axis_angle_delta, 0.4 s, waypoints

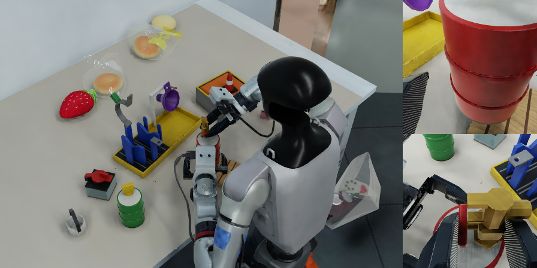R 252 26 160, 26 80 -54, 95 -31 -1, 30. L 234 43 85, 69 -69 -21, -70 -71 2, 81. Camera -424 649 1089, 52 -47 -72, -67 -74 0

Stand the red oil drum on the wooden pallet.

right position: 0.0 0.0 0.0; rotation: 0.15 -0.98 0.11 0.1; gripper: 1.8
left position: 1.1 -2.1 -0.6; rotation: 0.09 0.01 1.00 10.6; gripper: 8.3
